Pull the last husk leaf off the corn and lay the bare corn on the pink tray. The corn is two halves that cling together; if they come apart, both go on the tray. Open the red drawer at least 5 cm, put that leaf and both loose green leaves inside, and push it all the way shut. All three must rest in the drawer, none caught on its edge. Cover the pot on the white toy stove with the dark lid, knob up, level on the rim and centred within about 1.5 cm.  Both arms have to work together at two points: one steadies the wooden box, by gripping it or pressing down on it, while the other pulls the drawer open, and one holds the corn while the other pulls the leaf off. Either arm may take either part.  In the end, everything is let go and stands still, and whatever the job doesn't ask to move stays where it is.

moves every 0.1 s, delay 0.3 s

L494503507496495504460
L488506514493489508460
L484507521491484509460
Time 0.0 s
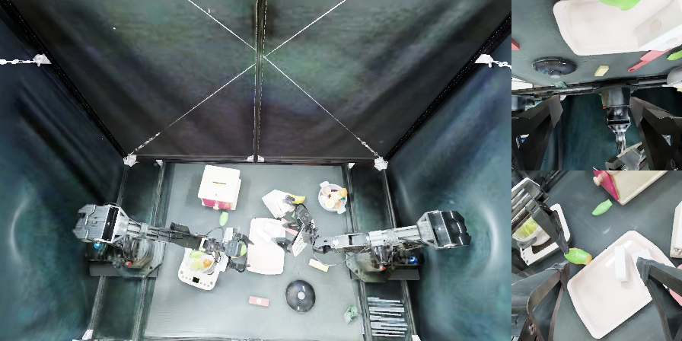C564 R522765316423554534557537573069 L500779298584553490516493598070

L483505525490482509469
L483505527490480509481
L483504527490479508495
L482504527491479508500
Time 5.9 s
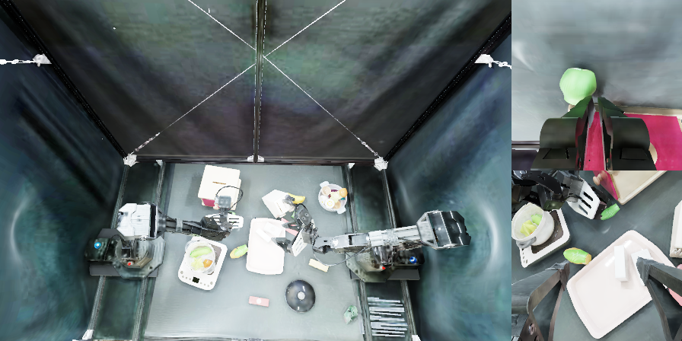C564 R522765316423554534558537573069 L473809346503580560400500504002

L509501478
L508501478
L507501483
L504502489
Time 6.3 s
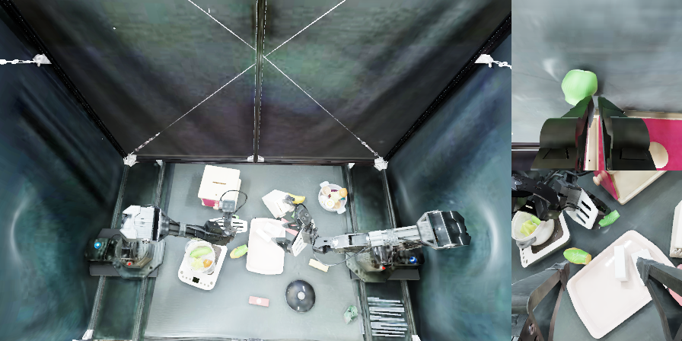C564 R522765316423554534558537573069 L476808341503581559400500505002

L501492493497501498500
L499482494494501496500
L494480497492500495540
L487484501491499496540
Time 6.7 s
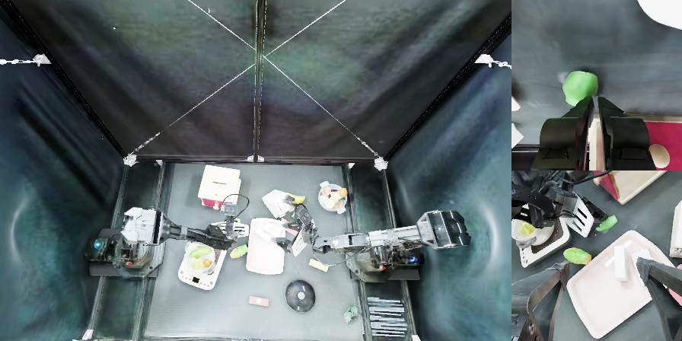C564 R522765316423554534558537573069 L478808338503581558400500505002

L484490503492499498540
L486493503493499499534
L488495501494500499522
L489496501495500499509
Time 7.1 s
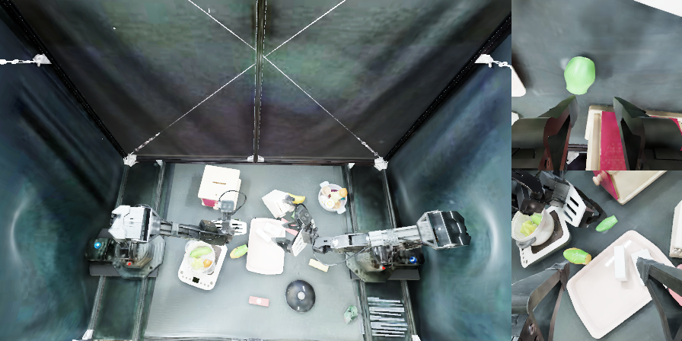C564 R522765316423554534558537573069 L475802338507586551400505504047

L489497501495500499500
L490497501496500499500
L489497501496499499500
L493498500497500499500
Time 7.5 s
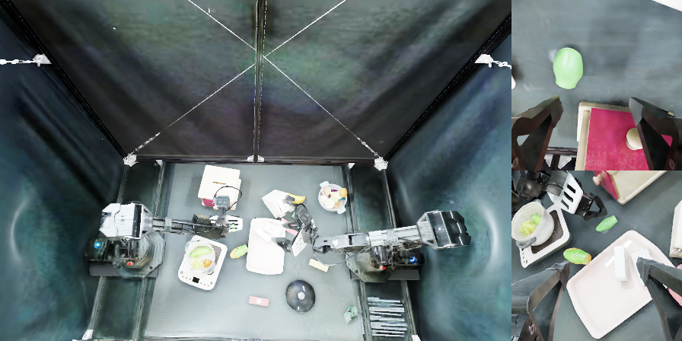C564 R522765316423554534558537573069 L472801338507589545400506504069

L495499500
L497500499
L498500500
L498500499
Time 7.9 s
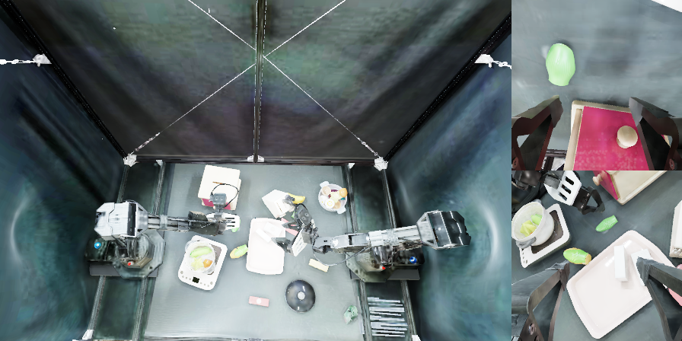C564 R522765316423554534558537573069 L470801339508590542400507502069

L498500499
hold
hold
hold
hold
